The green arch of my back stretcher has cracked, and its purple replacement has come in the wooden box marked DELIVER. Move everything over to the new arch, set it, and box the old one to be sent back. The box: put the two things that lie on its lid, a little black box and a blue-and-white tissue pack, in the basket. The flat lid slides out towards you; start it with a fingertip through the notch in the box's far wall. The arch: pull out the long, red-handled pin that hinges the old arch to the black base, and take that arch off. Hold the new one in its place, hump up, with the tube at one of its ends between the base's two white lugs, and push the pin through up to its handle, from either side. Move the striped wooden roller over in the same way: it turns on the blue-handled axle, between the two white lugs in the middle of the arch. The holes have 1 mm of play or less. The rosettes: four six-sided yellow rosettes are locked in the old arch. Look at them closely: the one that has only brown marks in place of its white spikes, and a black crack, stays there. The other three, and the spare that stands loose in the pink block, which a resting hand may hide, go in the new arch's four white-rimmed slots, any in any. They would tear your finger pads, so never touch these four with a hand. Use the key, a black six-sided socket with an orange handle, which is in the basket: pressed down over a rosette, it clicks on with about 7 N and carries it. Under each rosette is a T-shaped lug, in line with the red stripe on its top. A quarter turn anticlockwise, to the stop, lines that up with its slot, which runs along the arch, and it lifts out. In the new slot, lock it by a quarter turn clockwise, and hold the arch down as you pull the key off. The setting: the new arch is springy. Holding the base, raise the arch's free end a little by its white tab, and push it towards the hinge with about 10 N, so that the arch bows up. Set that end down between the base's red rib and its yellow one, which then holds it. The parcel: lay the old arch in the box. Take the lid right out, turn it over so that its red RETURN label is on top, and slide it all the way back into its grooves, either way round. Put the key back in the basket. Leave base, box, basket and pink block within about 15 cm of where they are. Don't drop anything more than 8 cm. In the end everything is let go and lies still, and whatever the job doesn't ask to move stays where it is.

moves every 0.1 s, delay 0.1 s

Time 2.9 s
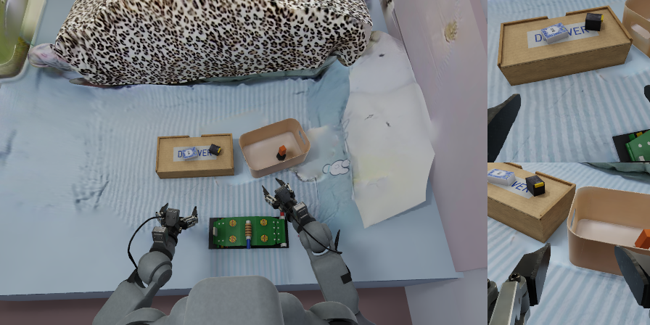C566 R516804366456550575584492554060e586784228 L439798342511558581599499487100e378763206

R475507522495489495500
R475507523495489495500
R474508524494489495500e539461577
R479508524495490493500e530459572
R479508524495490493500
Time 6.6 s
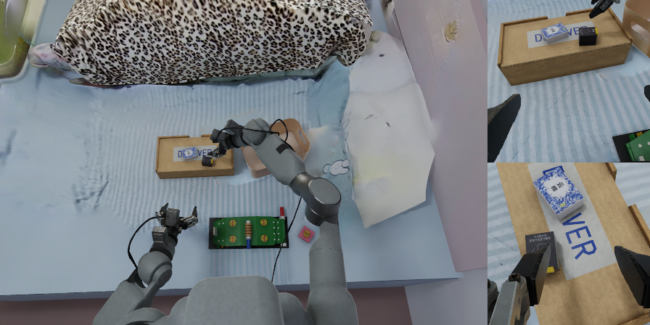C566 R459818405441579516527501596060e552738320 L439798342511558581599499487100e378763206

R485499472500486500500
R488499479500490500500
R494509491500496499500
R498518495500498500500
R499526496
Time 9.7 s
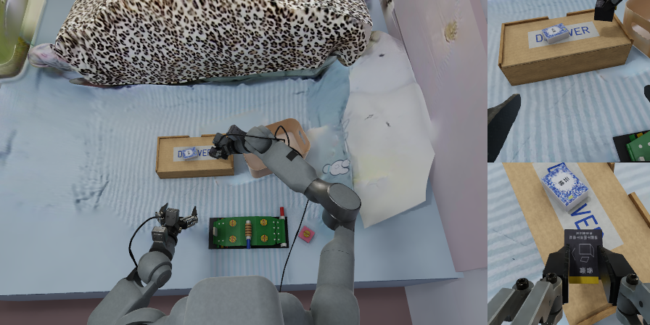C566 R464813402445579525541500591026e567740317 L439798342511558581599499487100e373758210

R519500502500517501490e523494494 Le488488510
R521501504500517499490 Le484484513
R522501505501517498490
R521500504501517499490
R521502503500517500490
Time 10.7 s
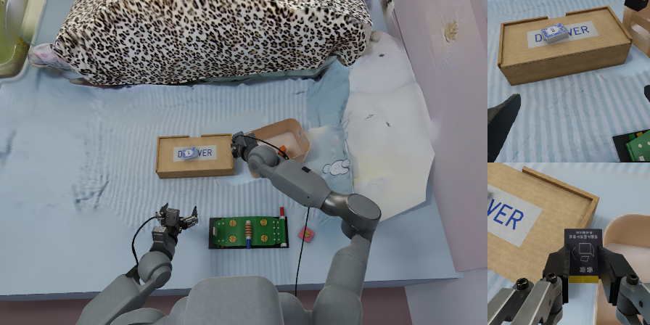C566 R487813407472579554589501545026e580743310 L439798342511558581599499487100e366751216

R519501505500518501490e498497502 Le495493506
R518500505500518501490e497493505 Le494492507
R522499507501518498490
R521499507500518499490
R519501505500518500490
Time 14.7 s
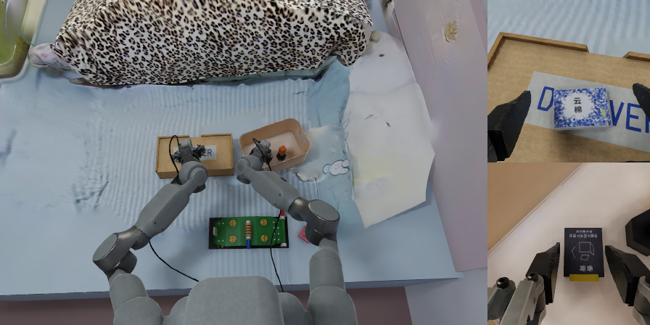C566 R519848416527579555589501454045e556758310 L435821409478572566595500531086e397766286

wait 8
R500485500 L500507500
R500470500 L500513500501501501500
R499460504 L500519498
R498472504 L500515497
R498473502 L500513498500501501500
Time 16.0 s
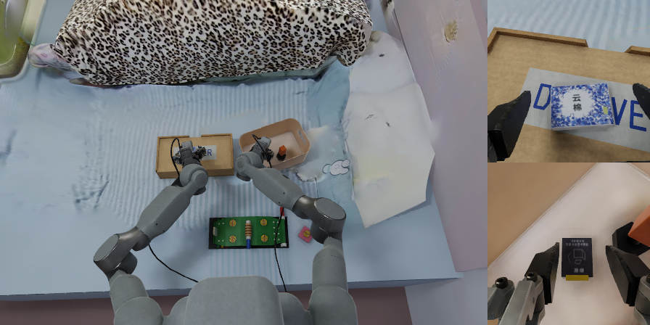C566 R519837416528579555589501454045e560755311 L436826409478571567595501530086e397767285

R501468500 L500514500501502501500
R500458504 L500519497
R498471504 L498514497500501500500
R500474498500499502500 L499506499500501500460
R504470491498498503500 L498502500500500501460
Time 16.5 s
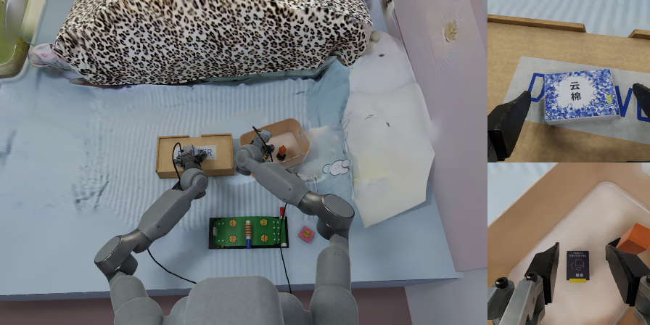C566 R520825415528579554589500454045e565751312 L436831409480570569596500528081e397768284

R504470495499498503500 L499501500500500501460
R505481486497495505491 L500500500500500500460
R508493472494492507491 L500500499500500500460
R514495472495492507493 L500500499500500500460
R508497471495491508500 L500500499500500500460
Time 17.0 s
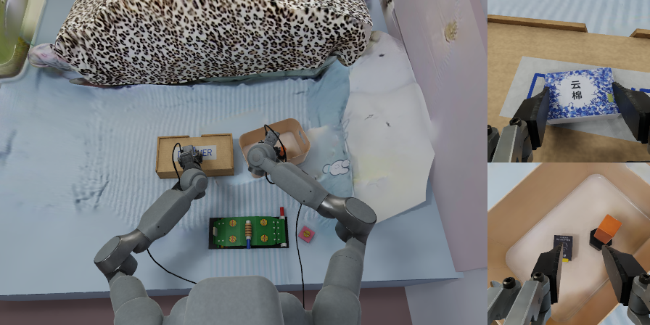C566 R525816405515585550593505462037e581748307 L436831409480570569596501527054e397767284

R508498468494491508500
R511498469494492508500
R510497469494492508500 L500486500
R511497468494491508500 L501470500
R511498469495492508500 L503461504
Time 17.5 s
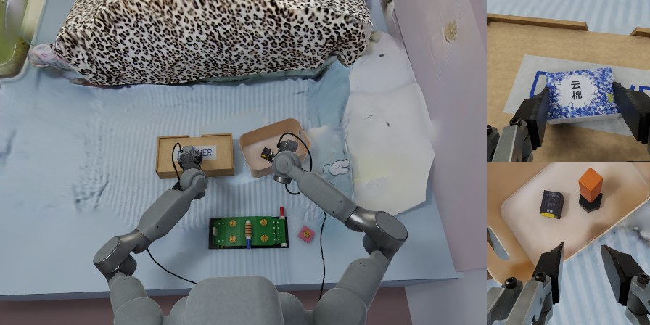C566 R530816388495592540596515476037e599746295 L436827408479571568596501528054e396767284

R511501468494492508500 L514470506501503499490
R510504466494491508500 L524481505501506500490
R511504471495493507500 L526486504501507500490
R509509471494493507500e521485481 L532492504500509500490
R506513471494493507500e518485482 L535496505500509500490
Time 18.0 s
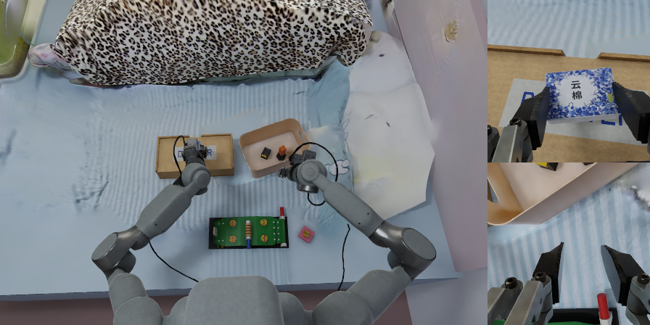C566 R534818372477593528595528488037e612741283 L445817410486570570598501519054e397764287

R511516470495494505500 L539499505500510500490e506492513
R507518470495494506500 L537500504500510500490e505490514
R506522469495494506500 L534499505501509501490
R507524470495494505500 L536500505500509500490
R507517480496496503500e506489495 L524500503500506500490
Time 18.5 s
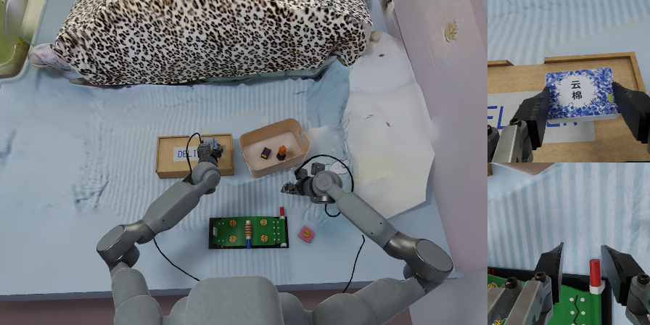C566 R537828357464592517593537497037e619737275 L465817411499570571600500501054e400761293

R506516481496497503500e506488497 L521499504500506500490
R507517479496495505500 L529500504500508500490e506488514
R510523472495494505500 L537499505500509500490e509486517
R509516483496497502500 L523498504501506501490
R505506495 L522500504500506501490
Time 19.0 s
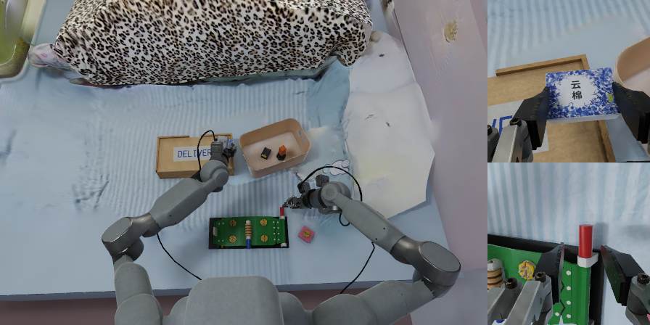C566 R539836346457590508590543501037e621733272 L477817413507570571600500490054e404758298

R501498503 L529501504500508501490
R499498502 L538498505500510500490
R500498501e501489505 L522499503500506500490e506486513
R500499501e500487506 L519500505500505501490e506485514
R502498502 L527500506501508502490
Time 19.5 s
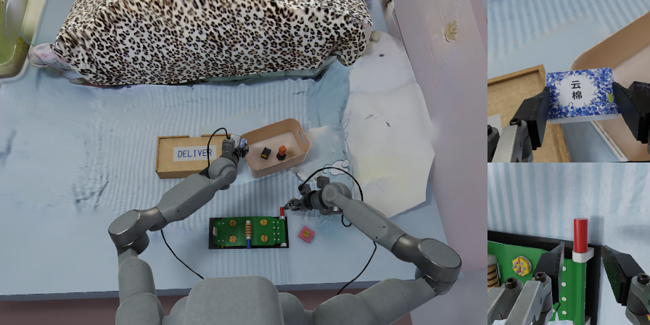C566 R539837346457590507590543501037e621730274 L491817414516570570597500477054e410755303

R501498502 L537499505501510501490
R500498502 L536500504500509500490
R500498502 L534500506500509500490
R500498502e500489505 L535500506500509501490e519483516
R501498502e500487507 L532507506500509501490e521483515
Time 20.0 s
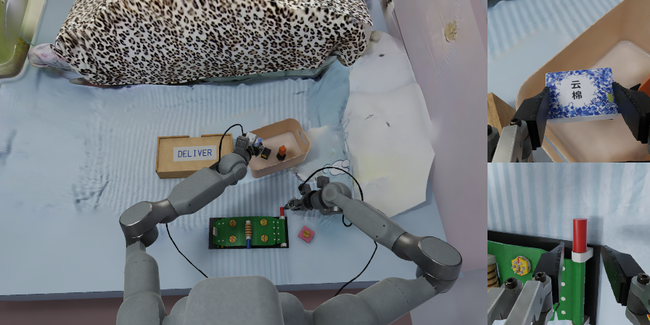C566 R539837346457590507590543501037e621728275 L511817415529570565592499461054e418751309

R501498502 L531512506501509501490
R499499502 L517513504500505501490
R498499502 L507521503
R499498502 L503530504500501501490
R500498502e499489505 L502535500
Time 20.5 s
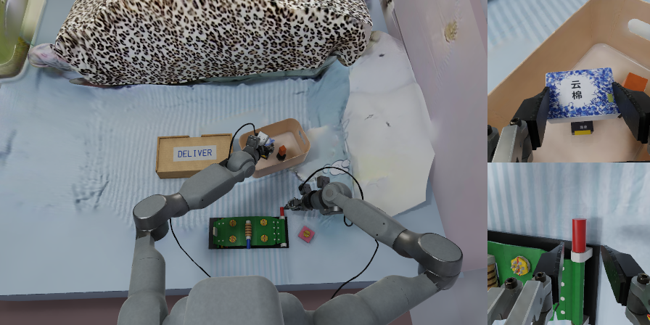C566 R539837346457590507590543501037e621725277 L521826417535569563588500452054e427749312

R500498502e499488506 L500530499
R501498502 L498524501
R499498502 L499522500
R499499502 L499518500
R499499502e499491505 L499514500
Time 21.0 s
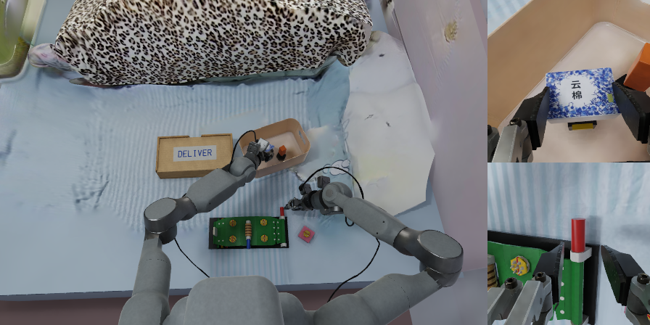C566 R540837346457590507590543501037e621722278 L521837417534570563588500452054e432753311

R499498502e498489506 L499509500
R501498503 L500507500
R500498502 L501507500
R499499502 L501508500
R499498502 L500509500
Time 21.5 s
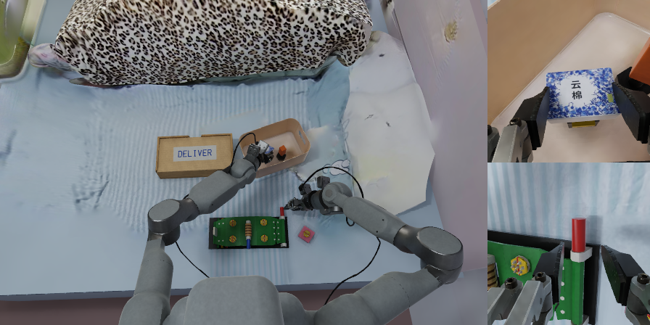C566 R540837346457590507590543501037e620720280 L521841417534570563588500452054e434754310

R499498502e498491505 L500509500
R500498502e498489506 L500506500
R500498502 L500502500500500500518
R500498502 L500500500501500500518
R499498502 L500500500501500500516
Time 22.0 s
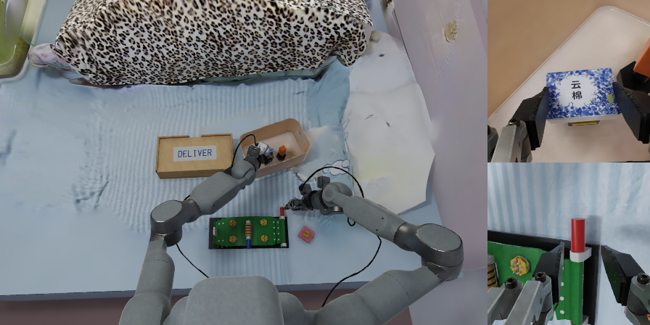C566 R540837346457590507590543501037e620718281 L521843417534570563588500452066e435755310

R499498502 L500501499500500500505
hold
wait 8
L500479500
L500457500
L504441504
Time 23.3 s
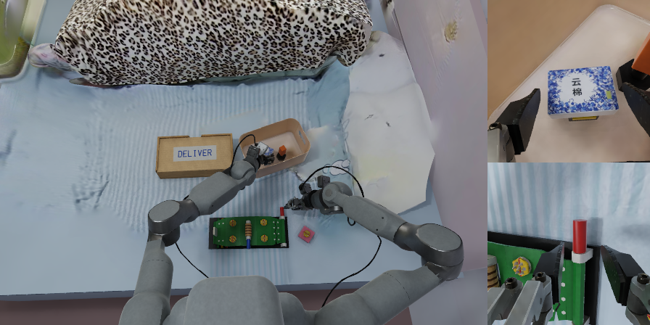C566 R539837346457590507590543501037e620718281 L520840416533571563588501453071e433754310

L507440502
L495453500500499499500
L484463500499497500500
L472480500498495500460
L469490500498494500460
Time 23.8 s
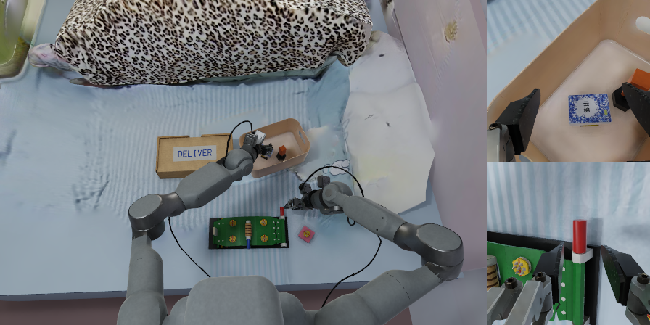C566 R539837346457590507590543501037e620718281 L514817417531571563590500456061e421746312

L467498499497494500460e480489499
L469499499497495500476e480487500
L465497501498494502488
L466499500498494501495
L468499499498494500500
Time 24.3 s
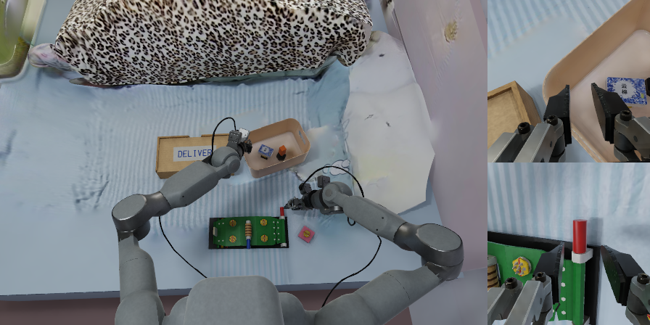C566 R539837346457590507590543501037e620718281 L496817416523575562594499467018e411742311

L465500499497494501500e482490497
L467499499497494501500e484487498
L465497501498494501500
L465499499498494501500
L466500500498494501500
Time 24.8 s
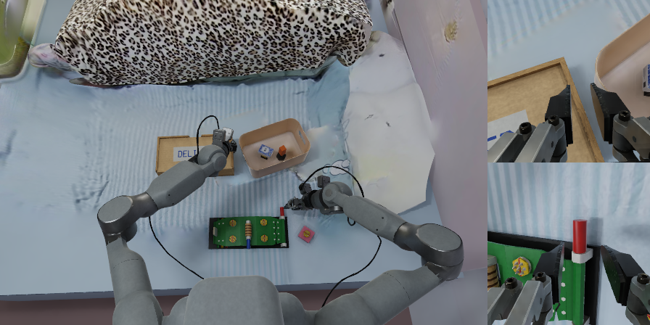C566 R539837346457590507590543501037e620718281 L480818416515578560597499477018e403739309

L468499500497494500500e487488497
L466499499497493500500e486486498
L463497501498493502500
L465499500498494501500
L467499500497494501500
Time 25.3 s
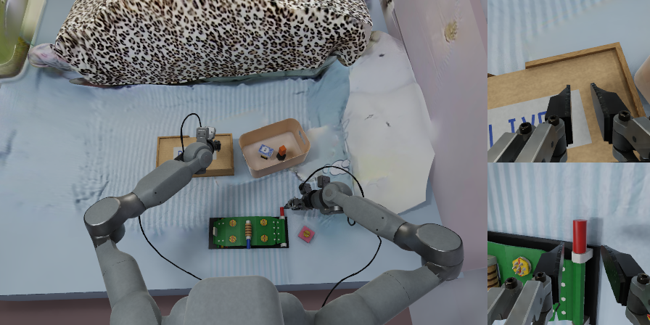C566 R539837346457590507590543501037e620718281 L461818415507582557599499489018e396735306

L467499500497494501500
L480497502499496500500e494488500
L482498502500497500500e494486501
L483498502499498501500
L482500500499497501500
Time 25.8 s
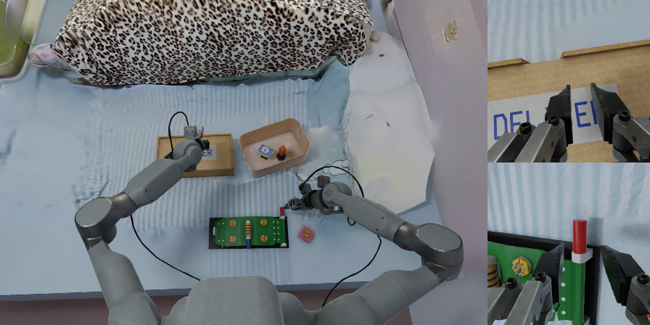C566 R539837346457590507590543501037e620718281 L449818415502584554600500496018e392731305

L486499501499497501500
L489500501
L491499502500498500500e498489502
L491499501e498487502
L490498501500499501500
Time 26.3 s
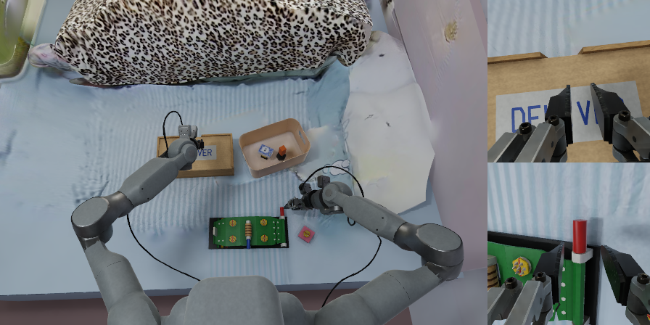C566 R539837346457590507590543501037e620718281 L444818415500585553600500500018e390729305

L491499501499499500500
L493499501
L495499502
L498499501e501494502
Le502494503
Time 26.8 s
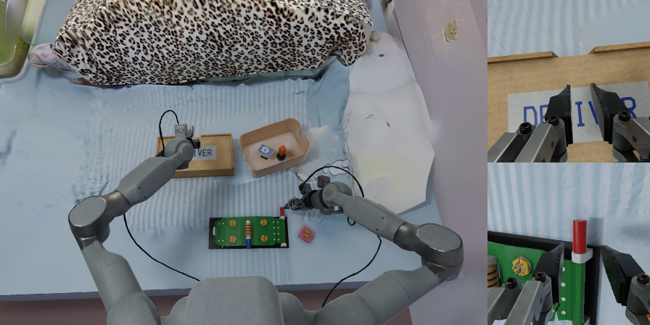C566 R539837346457590507590543501037e620718281 L441818415499585552600500501018e389727305

L500498502
L502499501
L502499501
hold
hold
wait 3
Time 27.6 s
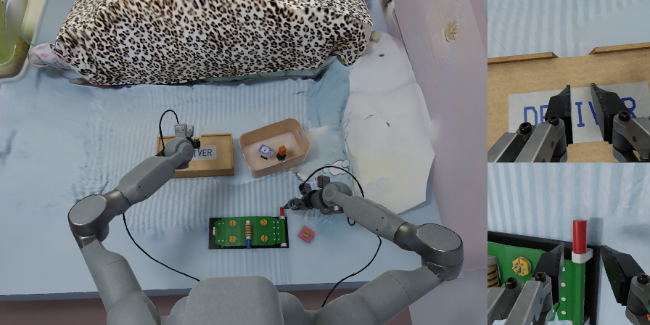C566 R539837346457590507590543501037e620718281 L441818415499585552600500501018e391726306

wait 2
L499505514498499500500
L498511528497499500500
L495512535497499501500
L489513535496498501500
L489514535496498501500
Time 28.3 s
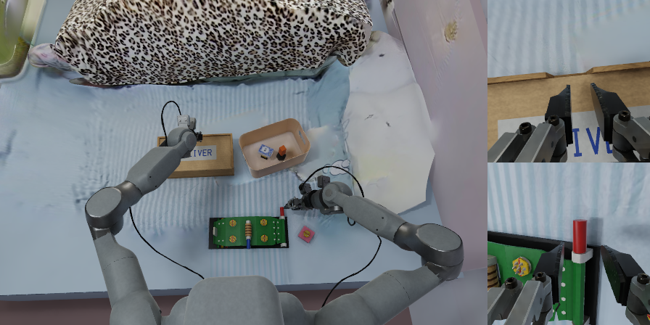C566 R539837346457590507590543501037e620718281 L443822427500588548600499500018e403727312

L489513533497498501500e553502520
L489520519498498501500e542506513
L487523510500498503500
L490528500
L496529496
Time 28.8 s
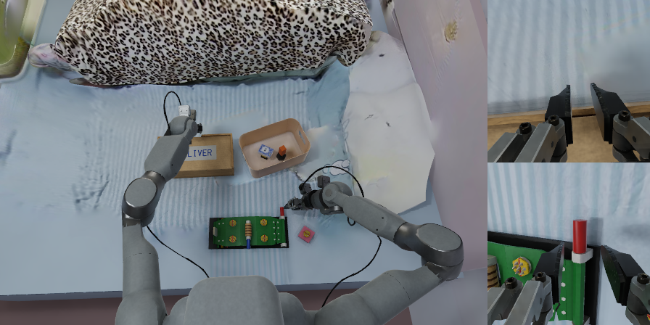C566 R539837346457590507590543501037e620718281 L441831436499589546600500502018e420730318

L497518487497499500500
L497508479496499500500
L501500476497500500500
L506500475497501499500
L509501471497502499540
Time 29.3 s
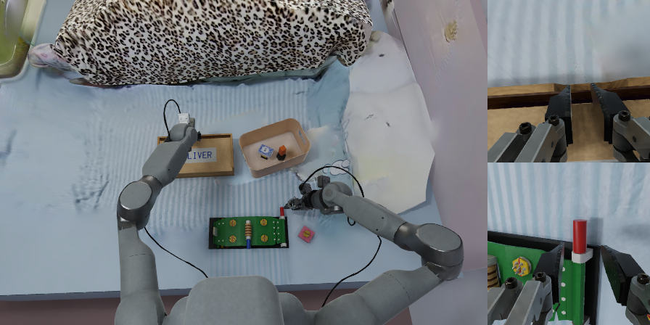C566 R539837346457590507590543501037e620718281 L439836427498591542600501503018e413731315

L506501467498501499540e469488491
L507502465499501499540e469487490
L505502464498502501533
L506503463498502500521
L506502464499502500510
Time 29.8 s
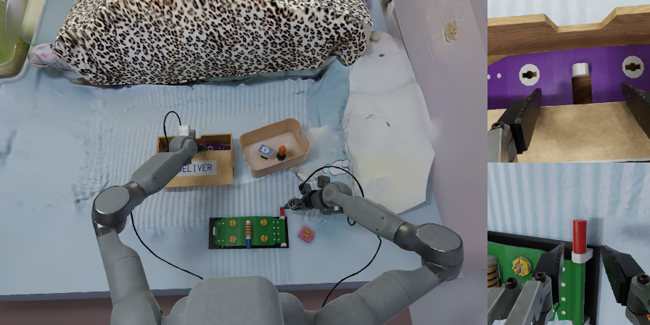C566 R539837346457590507590543501037e620718281 L440836413498592540600501503073e401727311

L505502469
L505501474498501500500
L504501478
L502501481498500499500
L501478489e490481497
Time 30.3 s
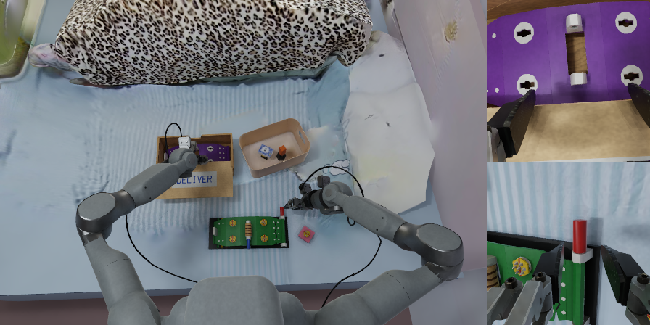C566 R539837346457590507590543501037e620718281 L442837400498592538600501502079e392725307

L500454498e489471498
L500461506
L501485503
L500501497
L499502498
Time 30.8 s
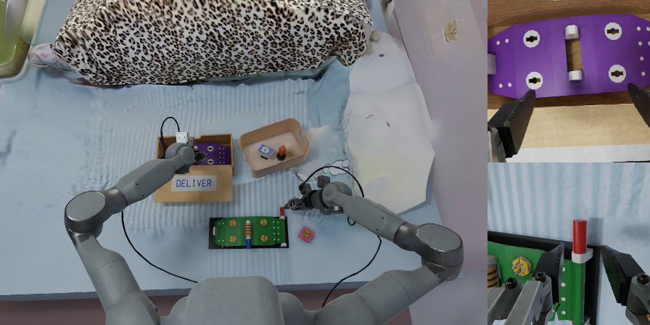C566 R539837346457590507590543501037e620718281 L442825399499593538600500502079e389718306

L499502498
L499501498
L499501498
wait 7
L510499489500501499460
L521497478499501498460
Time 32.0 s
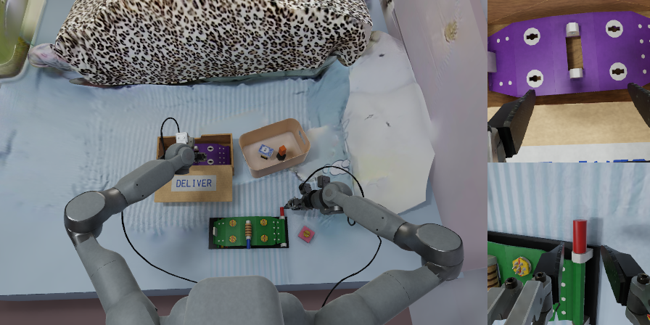C566 R539837346457590507590543501037e620718281 L442825397499593537600500502069e388718305

L528496473498501497460
L529495474499501497476
L527495474499501497488
L528496473499501496495
L527496473499501496500
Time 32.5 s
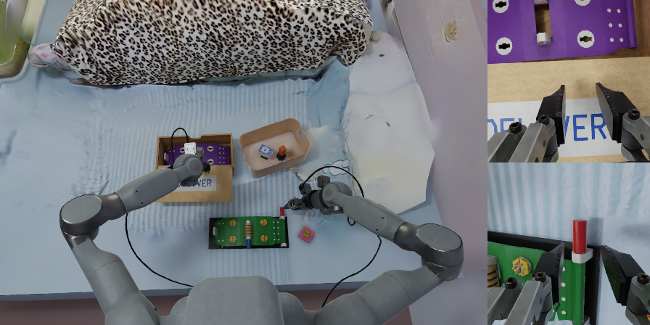C566 R539837346457590507590543501037e620718281 L454824385503594535600496502027e386718304

L526496472499501497500
L527496473499501497500
L528496473499501497500
L527496473499501497500
L528496473498501496500
